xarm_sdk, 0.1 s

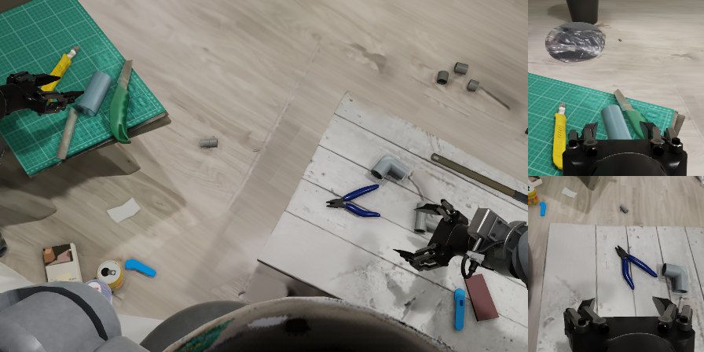R 437 -47 106, 8 55 -83, 99 4 12, 83. L 338 656 121, 72 -3 -69, -2 -100 2, 60. Camera 82 35 1029, 31 19 -93, 53 -85 0
right.set_servo_cartesian([437.4, -47.5, 106.1, 171.7, -32.6, 96.7])
right.set_gripper_position(728)
left.set_servo_cartesian([338.4, 656.0, 120.9, 178.0, -46.5, 0.1])
left.set_gripper_position(530)

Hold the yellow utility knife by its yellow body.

right.set_servo_cartesian([443.6, -28.9, 98.4, 172.9, -31.1, 101.3])
right.set_gripper_position(718)
left.set_servo_cartesian([337.5, 682.3, 112.2, 178.3, -44.9, 2.4])
left.set_gripper_position(483)
